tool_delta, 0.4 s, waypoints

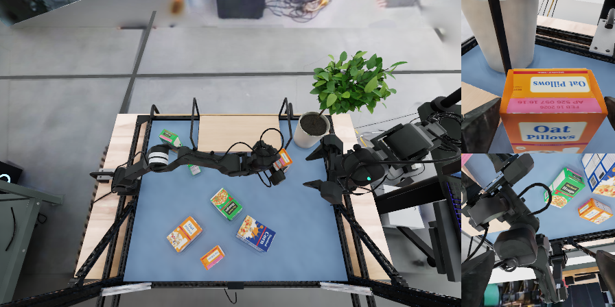R 227 579 207, -61 78 12, -26 -5 -96, 79. L 207 808 341, 82 43 38, 43 0 -90, 79. Camera 920, 0 91 41, 100 0 0

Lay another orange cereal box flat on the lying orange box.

R500500500500500500501 L493500516500500500501
